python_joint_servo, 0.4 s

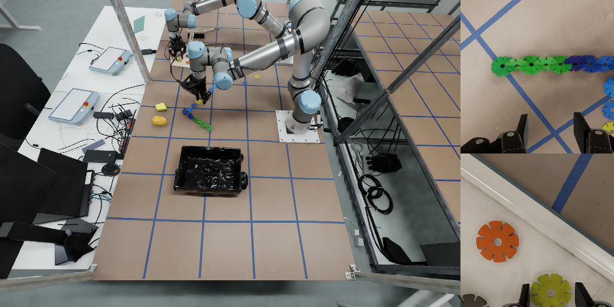R joints 91 -34 52 -109 -90 -118, 824 -227 28, 0 0 -100, 87 49 0, 44. L joints -82 -106 -98 -64 92 -45, 596 333 175, 0 0 -100, 82 -57 0, 44. Camera 460 1130 1018, -3 -48 -88, -100 -1 5
right.servo_j([1.583, -0.596, 0.909, -1.899, -1.569, -2.068])
right.gripper.move(0.044)
left.servo_j([-1.428, -1.847, -1.706, -1.113, 1.605, -0.788])
left.gripper.move(0.044)

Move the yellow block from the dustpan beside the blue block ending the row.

right.servo_j([1.579, -0.596, 0.908, -1.903, -1.569, -2.074])
right.gripper.move(0.043)
